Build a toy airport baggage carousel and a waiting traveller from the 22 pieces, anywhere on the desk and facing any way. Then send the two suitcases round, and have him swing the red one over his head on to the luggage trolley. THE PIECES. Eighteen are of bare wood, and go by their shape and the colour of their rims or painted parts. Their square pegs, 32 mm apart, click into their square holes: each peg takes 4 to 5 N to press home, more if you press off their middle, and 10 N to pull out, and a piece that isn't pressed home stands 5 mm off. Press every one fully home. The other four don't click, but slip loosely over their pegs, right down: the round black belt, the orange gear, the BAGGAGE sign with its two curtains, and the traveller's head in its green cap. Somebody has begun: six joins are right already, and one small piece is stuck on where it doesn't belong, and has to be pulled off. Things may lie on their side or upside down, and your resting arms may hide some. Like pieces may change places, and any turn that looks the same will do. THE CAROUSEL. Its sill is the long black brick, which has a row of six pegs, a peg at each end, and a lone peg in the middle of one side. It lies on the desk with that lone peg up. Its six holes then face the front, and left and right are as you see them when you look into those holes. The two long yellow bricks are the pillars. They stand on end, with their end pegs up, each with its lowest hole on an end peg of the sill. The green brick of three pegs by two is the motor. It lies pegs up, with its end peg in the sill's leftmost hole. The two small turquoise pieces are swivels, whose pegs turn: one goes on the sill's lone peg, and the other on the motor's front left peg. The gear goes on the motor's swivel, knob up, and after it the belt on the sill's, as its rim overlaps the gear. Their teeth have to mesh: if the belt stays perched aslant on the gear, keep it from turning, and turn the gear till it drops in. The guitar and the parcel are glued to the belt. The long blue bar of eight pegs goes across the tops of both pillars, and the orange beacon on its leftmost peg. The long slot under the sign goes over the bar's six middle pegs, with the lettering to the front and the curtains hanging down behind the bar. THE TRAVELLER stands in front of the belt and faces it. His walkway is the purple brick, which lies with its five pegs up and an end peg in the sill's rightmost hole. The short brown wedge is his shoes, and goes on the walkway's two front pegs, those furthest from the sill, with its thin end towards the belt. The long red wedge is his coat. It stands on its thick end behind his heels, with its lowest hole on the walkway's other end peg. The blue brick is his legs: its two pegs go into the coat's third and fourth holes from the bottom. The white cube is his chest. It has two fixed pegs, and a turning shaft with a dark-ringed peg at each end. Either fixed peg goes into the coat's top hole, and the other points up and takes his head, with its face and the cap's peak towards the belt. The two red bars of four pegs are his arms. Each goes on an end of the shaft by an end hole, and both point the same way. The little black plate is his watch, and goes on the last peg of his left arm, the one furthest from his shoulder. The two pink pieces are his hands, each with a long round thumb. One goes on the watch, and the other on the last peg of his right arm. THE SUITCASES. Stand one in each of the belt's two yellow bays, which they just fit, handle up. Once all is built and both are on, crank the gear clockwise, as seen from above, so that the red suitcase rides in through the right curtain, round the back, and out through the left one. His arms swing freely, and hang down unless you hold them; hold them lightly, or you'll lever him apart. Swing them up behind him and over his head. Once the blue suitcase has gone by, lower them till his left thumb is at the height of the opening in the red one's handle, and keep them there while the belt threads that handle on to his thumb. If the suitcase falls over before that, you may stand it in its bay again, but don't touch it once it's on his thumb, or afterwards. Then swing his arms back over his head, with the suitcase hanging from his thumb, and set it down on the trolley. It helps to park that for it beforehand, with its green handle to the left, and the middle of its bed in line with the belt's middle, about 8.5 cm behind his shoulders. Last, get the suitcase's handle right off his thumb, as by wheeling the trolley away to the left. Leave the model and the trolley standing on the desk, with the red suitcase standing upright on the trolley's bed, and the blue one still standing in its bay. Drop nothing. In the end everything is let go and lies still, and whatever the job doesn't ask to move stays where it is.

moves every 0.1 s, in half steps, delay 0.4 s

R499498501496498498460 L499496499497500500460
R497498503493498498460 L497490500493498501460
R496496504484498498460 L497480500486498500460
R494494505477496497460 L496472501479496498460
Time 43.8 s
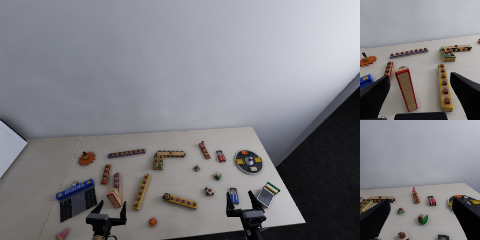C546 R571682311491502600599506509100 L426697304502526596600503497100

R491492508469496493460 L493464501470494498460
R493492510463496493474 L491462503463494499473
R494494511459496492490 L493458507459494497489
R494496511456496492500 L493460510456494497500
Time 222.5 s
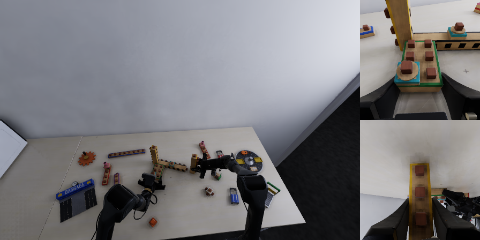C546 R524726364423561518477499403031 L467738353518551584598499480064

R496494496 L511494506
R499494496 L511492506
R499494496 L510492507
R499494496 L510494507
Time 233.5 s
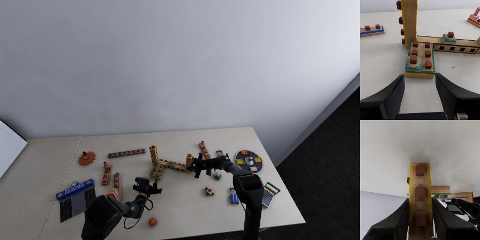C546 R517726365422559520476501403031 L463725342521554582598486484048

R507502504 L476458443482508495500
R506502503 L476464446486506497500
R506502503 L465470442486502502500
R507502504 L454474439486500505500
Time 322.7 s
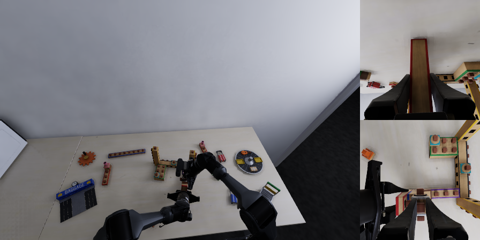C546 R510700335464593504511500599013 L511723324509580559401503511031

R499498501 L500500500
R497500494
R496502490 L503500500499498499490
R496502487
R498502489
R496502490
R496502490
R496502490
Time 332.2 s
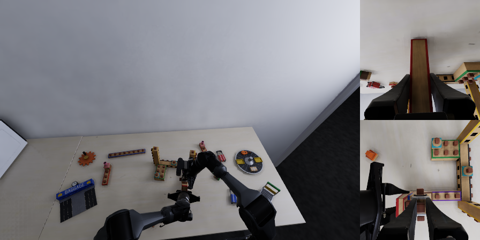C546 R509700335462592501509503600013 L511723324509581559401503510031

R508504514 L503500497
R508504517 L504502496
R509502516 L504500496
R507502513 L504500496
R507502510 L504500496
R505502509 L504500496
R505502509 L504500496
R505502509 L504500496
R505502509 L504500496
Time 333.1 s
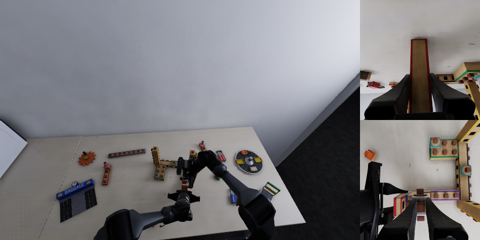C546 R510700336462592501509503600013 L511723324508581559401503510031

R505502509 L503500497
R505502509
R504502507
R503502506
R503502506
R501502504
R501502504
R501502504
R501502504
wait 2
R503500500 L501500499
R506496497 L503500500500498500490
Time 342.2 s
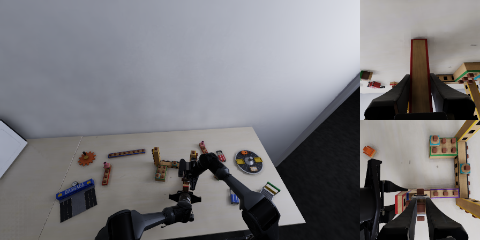C546 R512700334463593504510500600013 L512723324508581559400503509031

R493504493
R493504493
R493504493
R495504494
R496504496
R496504496
R496504496
R497498500 L496502504500500503490
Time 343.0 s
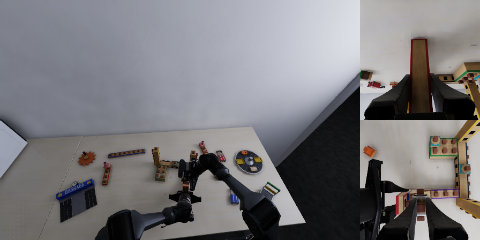C546 R512700334463593504509500600013 L512723324508581559400503509031

R498494504500502503490 L491502505501502507490
R500494506 L489504505501502507490
R500492508 L491502505501502507490
R498488510503504503490 L490504504501502507490
R500488511 L490504504501502507490
R500486511 L490504504501502507490
R500486511 L490504504501502507490
R500486511 L490504504501502507490
R500488511 L490504504501502507490
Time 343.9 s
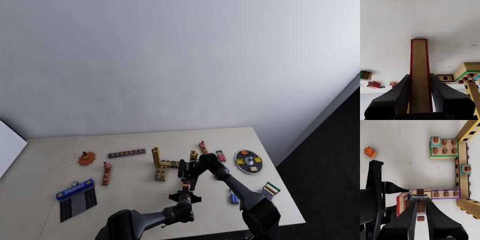C546 R511700334462593503510500599013 L512723324508581559400503509031

R500486511 L490504504501502507490
R501486513 L490502504501502507490
R500486511 L490502504500502506490
R500486511 L493502504
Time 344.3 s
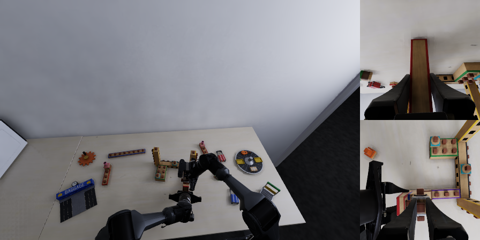C546 R511700334462593503510501599013 L512723324508581559400503509031

R500486511 L493502504
R500486511 L493502504
R500486511 L493502504
R500488511 L493502504
R500492508 L493502504
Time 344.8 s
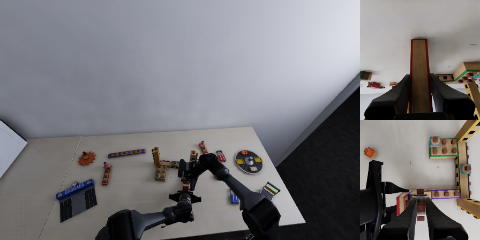C546 R511700334462593503510501599013 L512723324507581559400502509031

R501494504 L494502503
R501496504 L494502503
R503496503 L496502501
R501496504 L496502501
R501496504 L496502501
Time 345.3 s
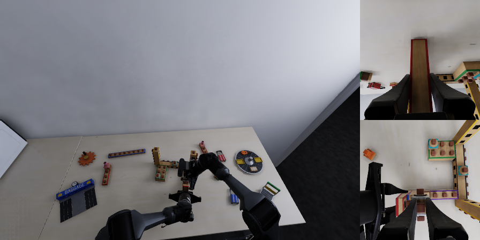C546 R511699335462592505510499599013 L512723324507581559401502510031

R501496504 L496502501
R503498503 L496502501
R503498503 L496502501
R503498503 L496502501
R503498503 L496502501
R503498503
R503498503
R503498503
R501500501
R503502500501498501490
R504504499
R504504499
R504504499
R503500500
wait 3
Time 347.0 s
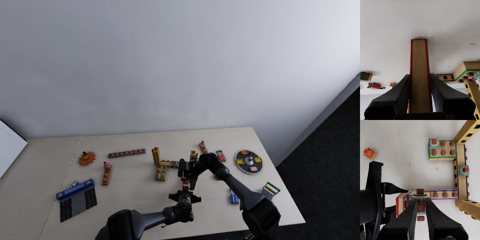C546 R511700334462592504510500600013 L512723324507581559401502510031

R501500501
R500502500
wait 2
R497498500
R496498496
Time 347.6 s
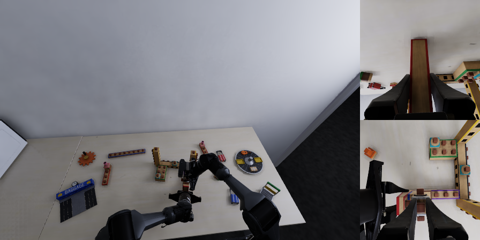C546 R511700334462592504510500600013 L512723324507581559401502510031

R497498494
R497498491
R496498493
R496500493
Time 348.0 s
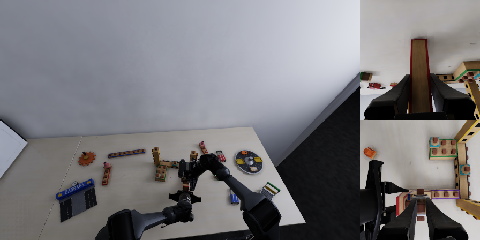C546 R512700334462592504510500599013 L512723324507581559401502510031

R496500493
R497500494
R497500494
R497500494
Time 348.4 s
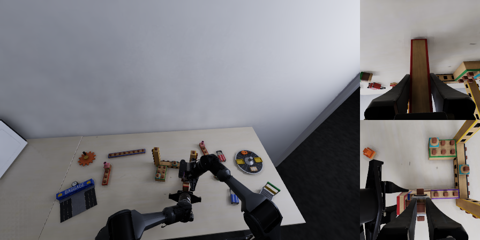C546 R512700334461592505511499599013 L512723324507581559401502510031

R496500493
R496500493
R497500494
R497500494
R497500494
R497500494
R497500494
R497500494
R497500494
R497502494
R499502496
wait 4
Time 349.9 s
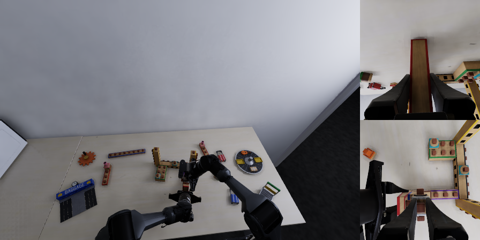C546 R511700334461592506510498599013 L512723324507581558401502510031

hold
hold
R500500497496500498490
R500502492494500497490
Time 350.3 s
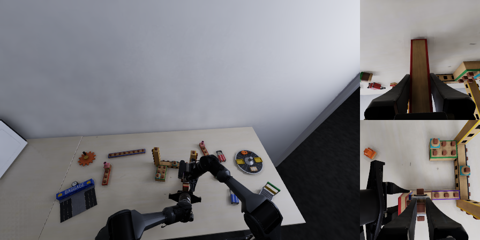C546 R511700333461592505510498600013 L512723324507581558401502510031

R498502483492498497490 L498498504
R496502479490498498490 L498498507503498500490
R498502474490498498490 L497496508
R498504472489496497490 L497496508
R497506467486496497490 L497496511
R497506462486494497490 L497494514
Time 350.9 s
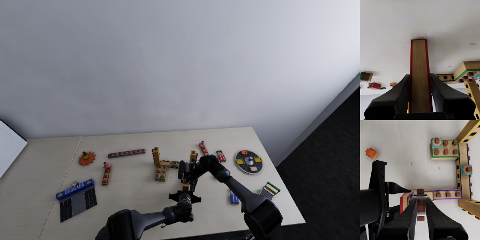C546 R511700332461592504510500599013 L512723324507581558401501511031

R496506457483494497490 L495494518
R496508455482494495490 L495492518503496500490
R497508456483494497490 L495492518
R497508456483494497490 L495492518
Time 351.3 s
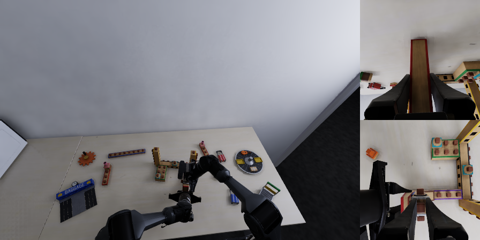C546 R511700332462592503510501600013 L512723324507581559401502510031

R497508456483494497490 L495494518
R497508456483494497490 L495492518
R497508456483494497490 L495492518
R497508456483494497490 L495492518
R497508456483494497490 L495492518
R497508456483494497490 L495494518
R498508458485494495490 L495494518
R497506459485492495490 L495494518
R497506459485492495490 L495492518
R497508459485492495490 L495494518
R497508459485492495490 L495494518
R497506459485492495490 L495492518
R497506459485492495490 L495492518
R497506459485492495490 L495494518
R497506459485492495490 L495494518
R498508460485492495490 L495494518
R497506459486494497490 L495492518
R497506459486494497490 L494494517
R497506459486494497490 L494494517
R497506459486494497490 L495494518
R496506460486494497490 L495494518
R497506459486494497490 L495492518
R498506460486494497490 L495492518
R497506462486494497490 L495494518
R497506462486494497490 L495494518
R497506462486494497490 L494494517
R498508460486494497490 L495492518
R498508460486496497490 L495492518
R498508463487496495490 L495494518
R498506463486496497490 L495492518
R498506466487496498490 L495492518
R500508465489496497490 L495494518
R500508467489496497490 L495494518
R498508466487496498490 L495492518
R498508466487494498490 L495492518
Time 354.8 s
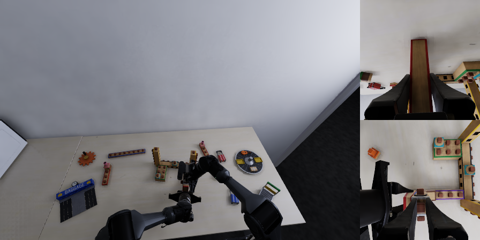C546 R511700331462592503510501600013 L512723324507581559401502510031

R498506466487494498490 L495492518
R501504477492496497490 L497496511503498500490
R502502487496498498490 L500496506
R503502494499498499490 L501498504500500500490
R504500499500498500490 L501498501
R504498504501500499490 L504500499
R504498510504500499490 L504500496
R505496514506502500490 L504502493499502499490
R505494520508502500490 L507502490
R505494520508502500490 L507502490
R505494520508502500490 L503502492
R505494520508502500490 L503502494
R505496517508502500490 L503502494
R505496517508502500490 L503502494
R504496516506500500490 L504502493
R505496514506500500490 L504502493
R505496514506500500490 L503502494
R504496516506502500490 L503502494
R505496514506500500490 L503502494
R505496514506500500490 L503502494
R505496514506500500490 L503502494
R504496516506502500490 L503502494
R504496516506502500490 L503502494
R504496513506500500490 L503502494
R504496513506500500490 L502502496
R505496514506502500490 L502502496
R504496513506500500490 L502502496
R504496513 L502502496
R504496513 L502502496
R505496514506502500490 L502502496
R505496514506502500490 L502502496
R504496513 L502502496
R504496513 L502502496
R504496513 L502502496
R504496513 L502500496
R504496513
R504496513 L507486507503500497490
R502496511 L511470517507502493490
R502496511506502500518 L511472514506502495490
R502496511504500502518 L510476513506500495490
R501496510504500502513 L510474513506500495490
L510474513506500495490
R496502498 L510476513506502495490
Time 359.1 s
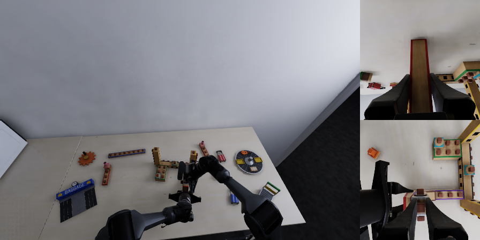C546 R511700331462592503510500600016 L512723324507581559401502510031

R496502498 L510476513506502495490
R496502498 L510474513506502495490
R503488497 L511474514506502495490
R509474497497502500500 L511474514506502495490
